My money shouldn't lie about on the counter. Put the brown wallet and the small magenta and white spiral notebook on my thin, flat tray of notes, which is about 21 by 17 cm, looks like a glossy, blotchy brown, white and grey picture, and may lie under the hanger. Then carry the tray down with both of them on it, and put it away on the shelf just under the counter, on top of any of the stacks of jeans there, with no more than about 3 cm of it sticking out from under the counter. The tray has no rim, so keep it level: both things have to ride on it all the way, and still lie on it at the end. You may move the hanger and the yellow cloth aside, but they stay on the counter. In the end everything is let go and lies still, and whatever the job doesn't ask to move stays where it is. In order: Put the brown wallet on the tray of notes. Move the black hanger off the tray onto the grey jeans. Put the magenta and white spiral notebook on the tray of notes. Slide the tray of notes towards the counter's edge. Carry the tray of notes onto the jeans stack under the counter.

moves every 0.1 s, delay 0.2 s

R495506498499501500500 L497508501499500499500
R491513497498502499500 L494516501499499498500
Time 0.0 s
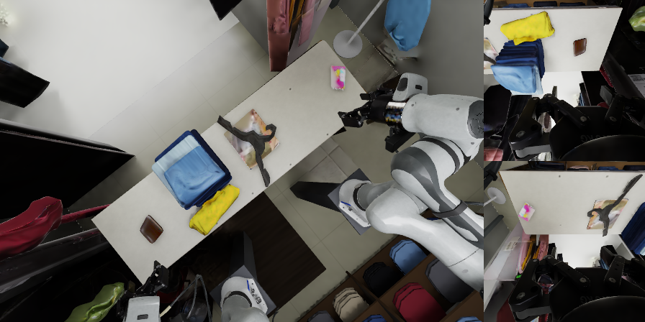C585 R584687310470589536422499437087e666639186 L427684185468588536421496439087e530640076

R480527494496504498500 L487533503498499495500
R473535492495505497500 L482543504497498494500
R465544490494506497500 L478554505496498492500
R463547489494507497500 L476557506495498492500
R462550488493507497500 L476560505495498492500
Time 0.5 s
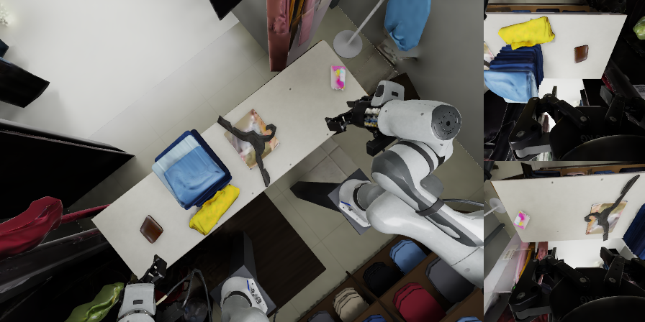C585 R574701306476592531417497444087e661633192 L421701186476592531422501437087e522631084

R462550488493508496500 L476559507496498492500
R462549489493508496500 L477558507496499491500
R461548489493507496500 L476558506496499491500
R462548489493507497500 L476559507496498491500
R463548489493508497500 L476559508496498491500
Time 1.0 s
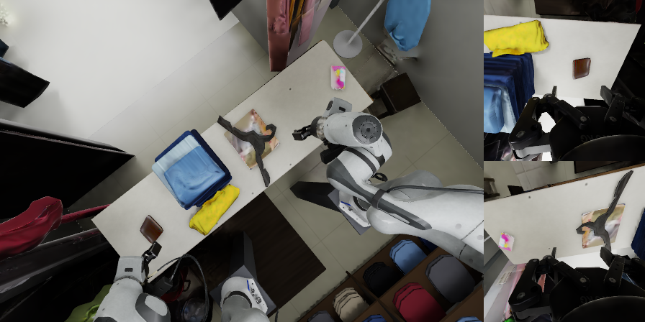C585 R555727299487597521410497456087e642619210 L409733187491597522425507434087e498617108

R462549489493508497500 L476559508496498491500
R461549489493507496500 L475558508496498491500
R462549490493507496500 L478554507497498492500
R462549490493507496500 L479549506497499493500
R466544491494507497500 L485533505498499495500
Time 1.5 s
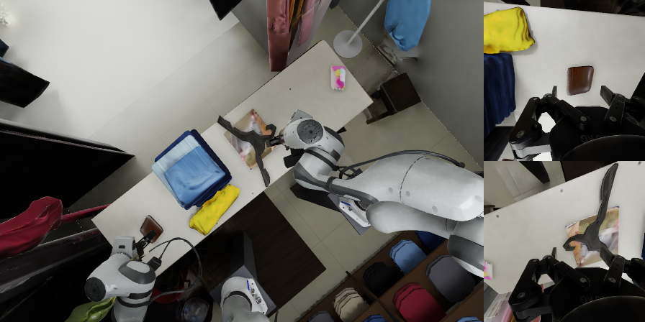C585 R537752292495600508405498469087e618616236 L398764189505599513430513430087e474619140

R469540492495506497500 L490522504499499496500
R478527494497504498500 L496508503
R485518496498503498500 L499502501
R494507500
R498502500
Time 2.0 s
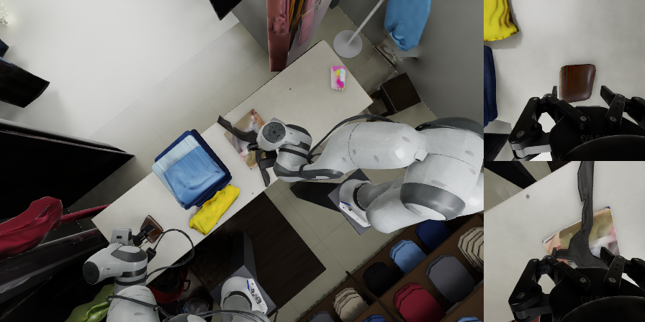C585 R523770288500600500402500478087e602623257 L394774191511599511432515429087e464626155

hold
hold
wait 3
R500505500500499500484 L498508502500502500500
R500509499500499500484 L496516504
R498514498500500500488 L495523504500502500500
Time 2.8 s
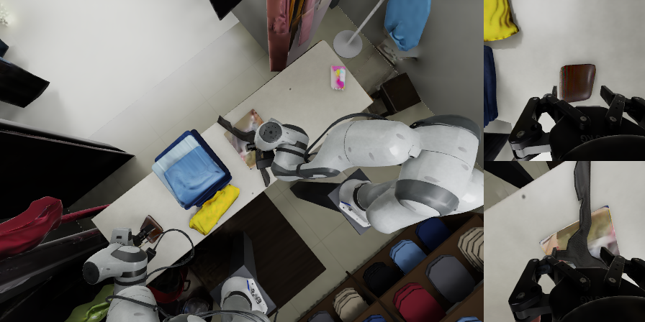C585 R523771288500600500402500478084e600625259 L394774191511599511431516429087e463627156

R497515498 L495524504
R497514498 L501515505
R497514499 L504508507499500501500
R497513499 L503504505496500504500
R497513499 L500505501492500508500
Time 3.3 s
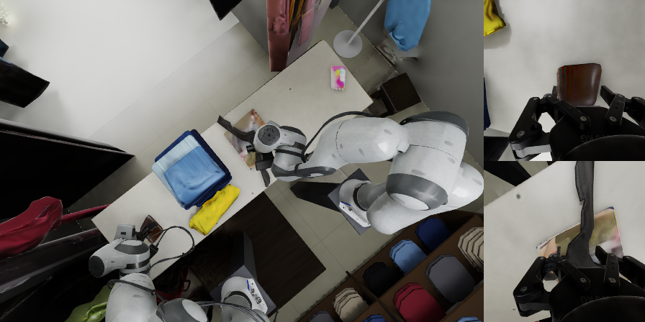C585 R523778287501600500402501478072e597627262 L394783193512599511430516431087e460631161

R498508499500500501460 L500506498491500509500
R498504500500500501460 L500504499492500508500
R499500500500500500460 L499502498496500504500
R500500500500500500460 L498501498
R502502500500500500460 L498501498500500500460
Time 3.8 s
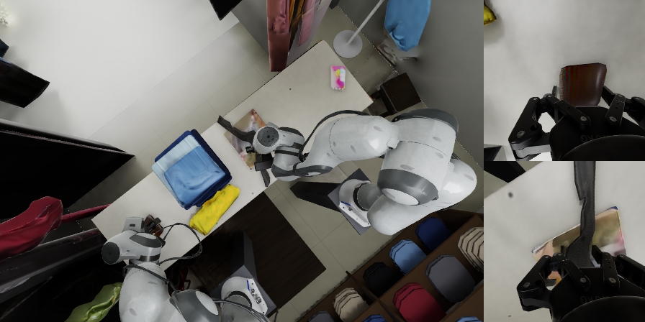C585 R521781286500600500402500478053e594629264 L395785194500600500429500430087e464632165

R502504499499500500460 L499501500500500500460
R503505499499500499469 L500501501499500500460
R501505497499500500478 L499502501499500500460
R501506497499500500487 L499502501499500500460
R501504497 L499501501500500500460
